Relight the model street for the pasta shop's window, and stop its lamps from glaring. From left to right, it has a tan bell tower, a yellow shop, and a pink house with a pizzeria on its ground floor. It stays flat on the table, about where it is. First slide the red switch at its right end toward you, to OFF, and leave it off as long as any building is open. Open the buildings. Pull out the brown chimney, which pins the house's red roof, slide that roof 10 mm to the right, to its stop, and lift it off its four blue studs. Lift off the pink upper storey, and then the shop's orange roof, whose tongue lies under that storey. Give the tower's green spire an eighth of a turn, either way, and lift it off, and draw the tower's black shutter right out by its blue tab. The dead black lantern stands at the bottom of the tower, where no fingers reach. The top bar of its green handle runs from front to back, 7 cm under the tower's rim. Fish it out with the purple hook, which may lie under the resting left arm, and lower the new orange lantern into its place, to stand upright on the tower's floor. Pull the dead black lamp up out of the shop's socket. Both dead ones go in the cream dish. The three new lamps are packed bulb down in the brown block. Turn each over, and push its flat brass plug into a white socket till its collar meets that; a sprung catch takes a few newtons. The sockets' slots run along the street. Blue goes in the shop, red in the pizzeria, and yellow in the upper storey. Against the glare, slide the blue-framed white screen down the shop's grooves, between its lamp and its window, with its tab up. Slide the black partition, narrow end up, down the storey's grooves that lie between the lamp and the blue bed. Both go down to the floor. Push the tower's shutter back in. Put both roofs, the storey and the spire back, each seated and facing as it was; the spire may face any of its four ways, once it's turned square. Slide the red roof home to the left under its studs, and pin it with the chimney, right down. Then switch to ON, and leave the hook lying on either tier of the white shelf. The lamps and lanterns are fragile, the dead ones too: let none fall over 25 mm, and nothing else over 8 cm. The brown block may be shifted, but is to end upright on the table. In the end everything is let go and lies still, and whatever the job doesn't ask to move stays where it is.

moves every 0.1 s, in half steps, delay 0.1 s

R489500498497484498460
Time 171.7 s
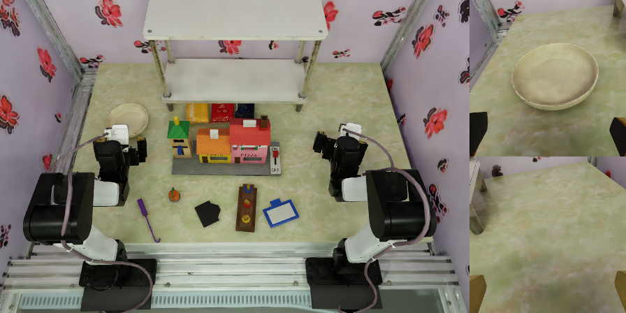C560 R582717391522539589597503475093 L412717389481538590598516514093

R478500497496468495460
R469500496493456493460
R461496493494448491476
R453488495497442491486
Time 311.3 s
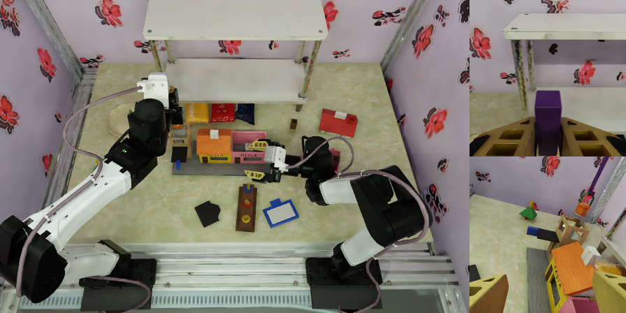C560 R508698360403509521516464592060 L456659390501515599600500499015

L499508502497500501490
L499516504496500502490
L502524508493500503490
L505532511492500504490
L508538513489500505490
L507542514488498507490
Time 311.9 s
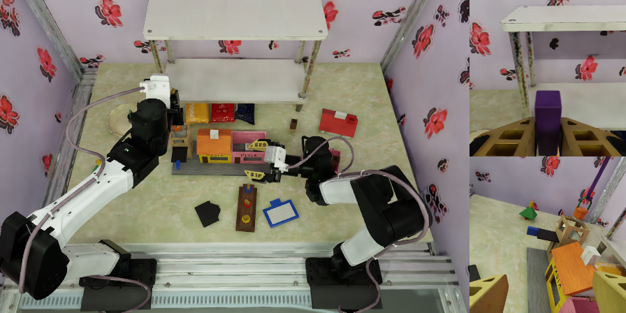C560 R508698360403509521516464592060 L456662391501518598600501499015

L507548514488498507490
L508552517487498508490
L509558516484498509490
L509560516484500509490
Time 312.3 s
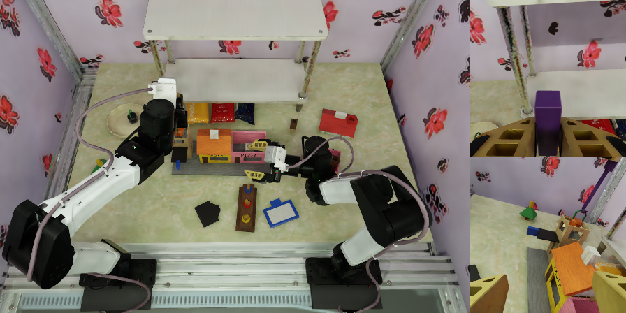C560 R508698360403509521516464592060 L458669393500524597600505499015

L509562516484500509490
L508562513484500509490
L504542508498500499490
L502518501511502488490
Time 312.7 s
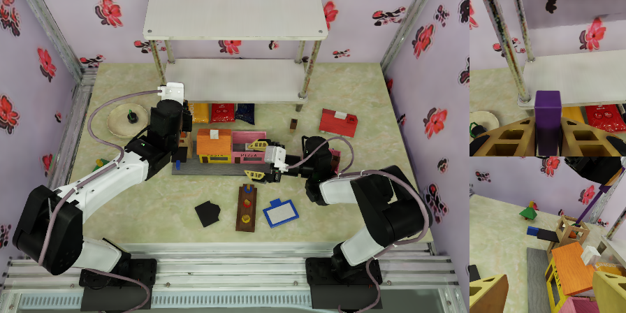C560 R508698360403509521516464592060 L459679396499531595600509498015

L495506494518502481490
L493496493522502479490
L492492490523500477490
L493486488524502475490
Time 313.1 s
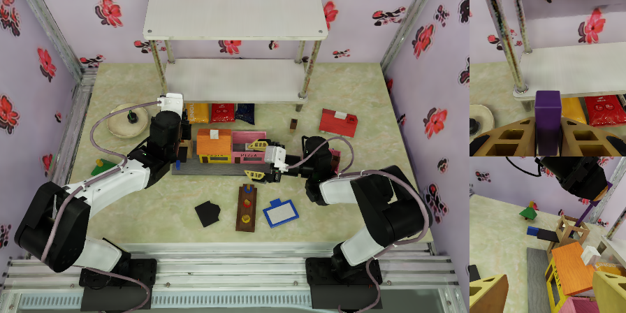C560 R508698360403509521516464592060 L458687395501530595600507497015

L493482488524502475490
L491480489524500472490
L494484491515500481490
L495492494505498489490
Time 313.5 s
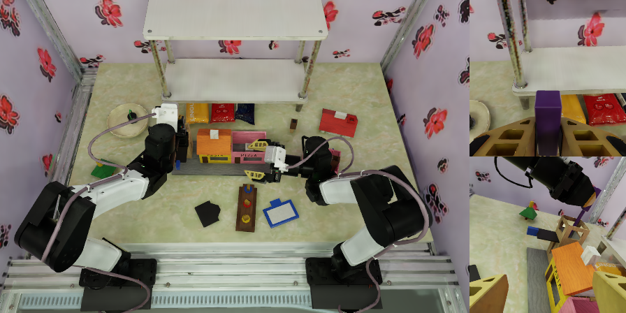C560 R508698360403509521516464592060 L456691393503524597600501497015

L500500500499498494490
L502510504495498497490
L503520507494498498490
L505532511491498499490
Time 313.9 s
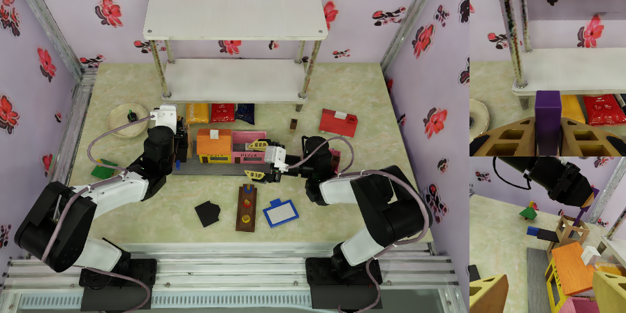C560 R508698360403509521516464592060 L456692392503523597600500497015

L505534511490498500490
L507526512493498500490
L505510511
L504500508
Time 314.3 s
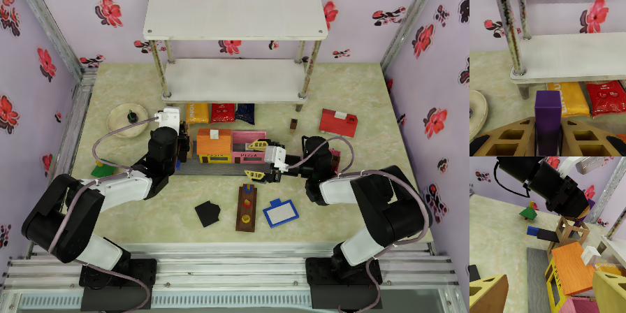C560 R508698360403509521516464592060 L456698393502529596600503497015

L504494508
L497494508499496494490
L491494506499496494490
L488494507499494494490
L484494506501494496490
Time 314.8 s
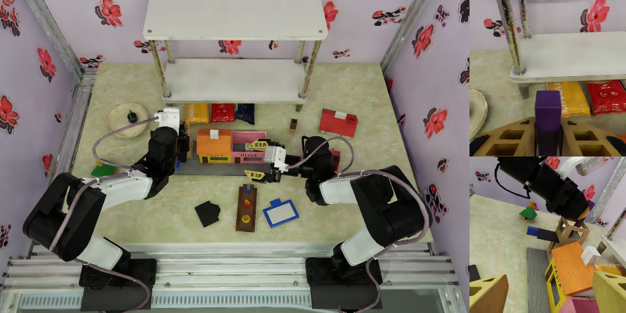C560 R508698360403509521516464592060 L456699393502529596600503497015

L483494503501494496490
L483494503501494496490
L488494499501494496490
L494494498
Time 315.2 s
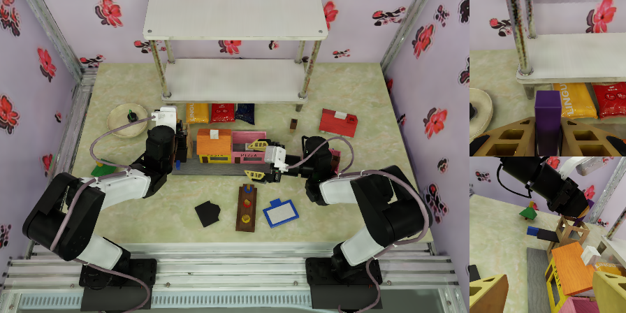C560 R508698360403509521516464592060 L454699394500529596600503499015

L497494498
L497494498
L497494498
L497494498
L497494498
L497494498
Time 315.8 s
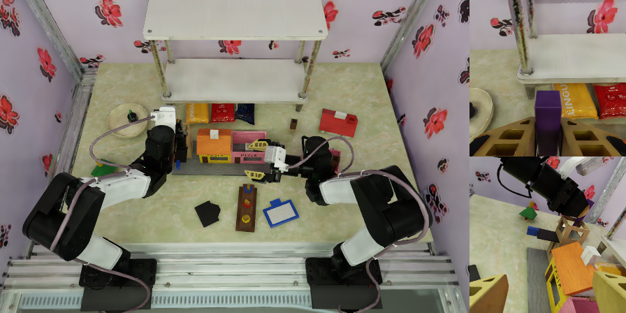C560 R508698360403509521516464592060 L453699394500529596600502499015

L497496498
L497496498
L497496498
L498496499
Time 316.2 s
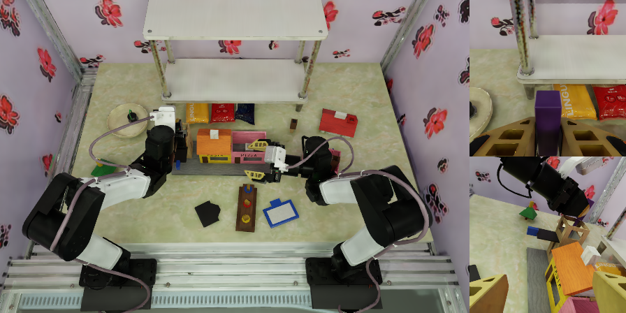C560 R508698360403509521516464592060 L453698394500528596600500500015

hold
hold
L500504500
L500504500
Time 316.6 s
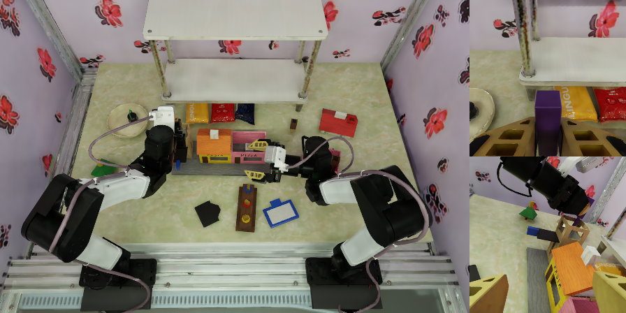C560 R508698360403509521516464592060 L453698394499528596600500501015

hold
hold
hold
L499488497503502499490
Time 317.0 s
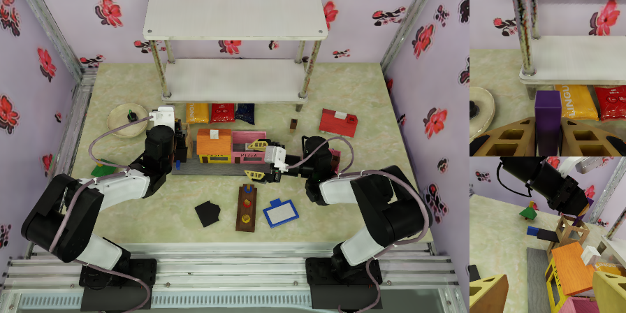C560 R508698360403509521516464592060 L453698394499528596600501501015

L497476493505502496490
L497464491508502496490
L495458487511502495490
L498454484512502493490
L503454481512504493490
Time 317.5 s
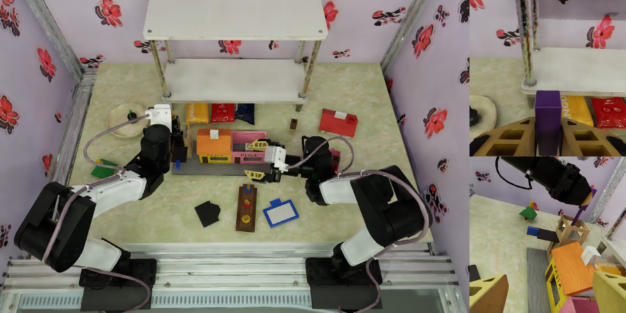C560 R508698360403509521516464592060 L452692393500524597600498501015

L506442477516506491490
L506432473518506491490
L506422470522506489490
L505414467523506487490
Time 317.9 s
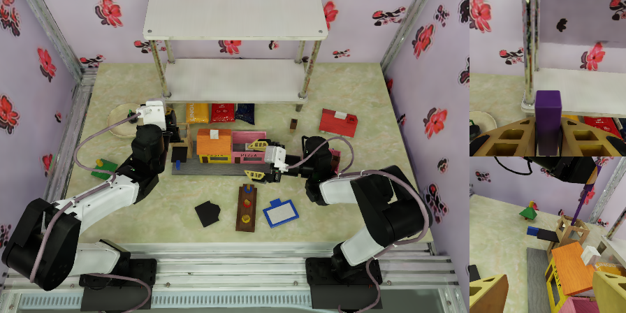C560 R508698360403509521516464592060 L451679390501513599600492500015

L503418471522506489490
L502420472522506489490
L504448483514504493490
L510472492508504496490
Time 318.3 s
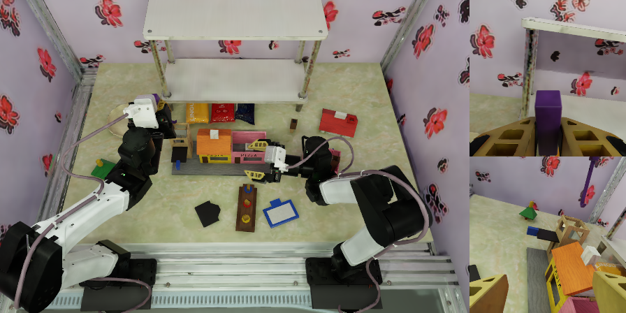C560 R508698360403509521516464592060 L450667386503501600599486497015

L513488499
L512492501
L512492501
L512492501
L511492502
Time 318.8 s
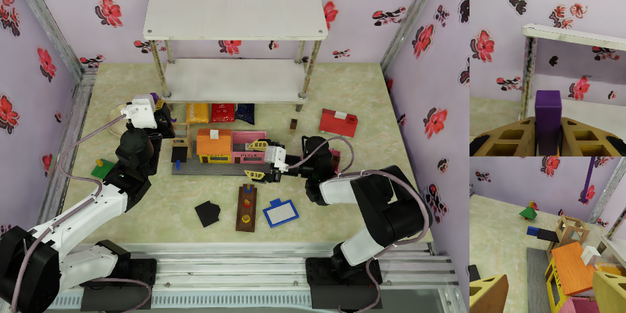C560 R508698360403509521516464592060 L450664385503498600599485497015

L506492502
L505492503
L505492503
L503492502
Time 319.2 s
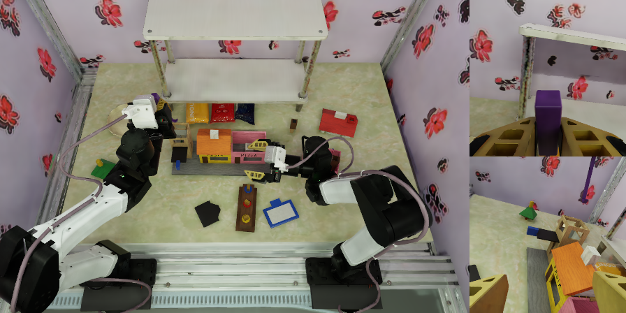C560 R508698360403509521516464592060 L451664384504498600599485496015

L502496504
hold
hold
L500496500
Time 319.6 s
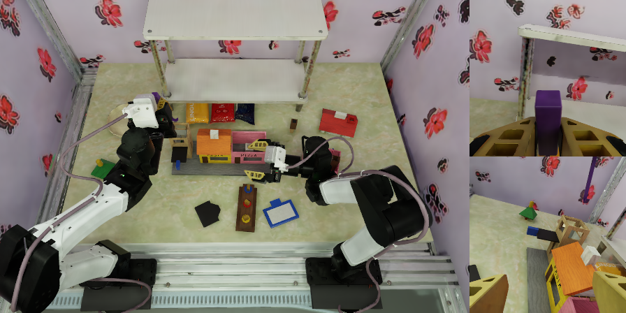C560 R508698360403509521516464592060 L451664385504498600599485496015

L500494500
L500494500
L500496500
hold
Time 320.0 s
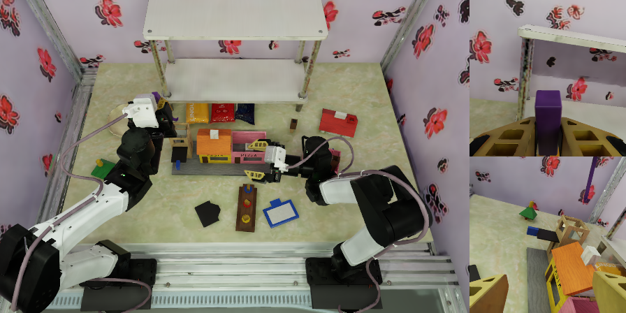C560 R508698360403509521516464592060 L452664385504498600599484496015

hold
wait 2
L505500506492496490490
L511500512484492477490
L519504518475488469490
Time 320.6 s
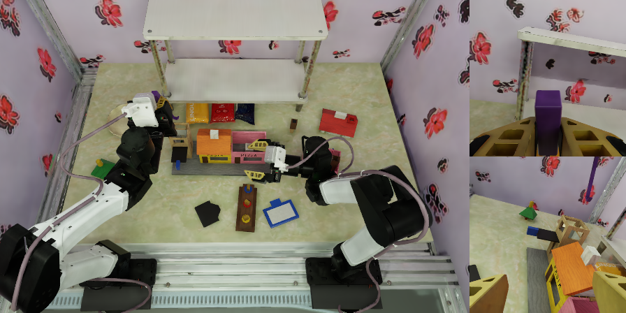C560 R508698360403509521516464592060 L452662385504497600598481495015

L519522518466486465490
L515542517459484465490
L512552518456482465490
L510554517456480465490
